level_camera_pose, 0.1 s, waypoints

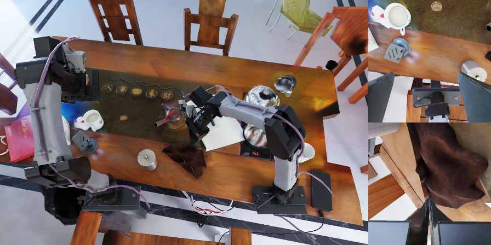R 22 818 356, -56 79 -26, 62 61 50, 0. L -347 595 424, -1 88 48, 100 0 1, 87. Camera 915, -1 87 49, 100 1 0
R506705339444579474562561550000 L413649356499588548600500501087

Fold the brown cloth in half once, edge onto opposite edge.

R505705338445580475562559551014
